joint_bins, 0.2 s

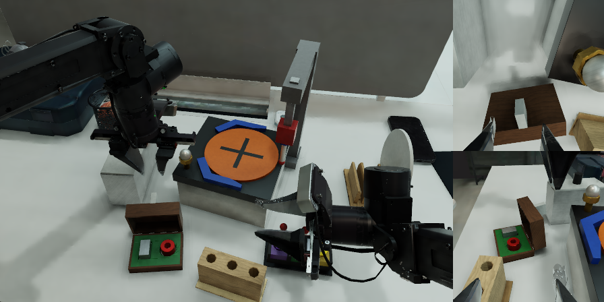R joints 14 95 46 13 -71 -36, 306 -67 136, 3 98 -20, 100 -3 1, 49. L joints -23 115 113 -83 1 -27, 370 148 141, 2 -3 -100, 9 -100 3, 34. Camera -26 -71 606, 70 15 -70, 20 -98 0

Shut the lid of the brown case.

128 128 128 128 128 128 144 128 134 135 114 134 107 95
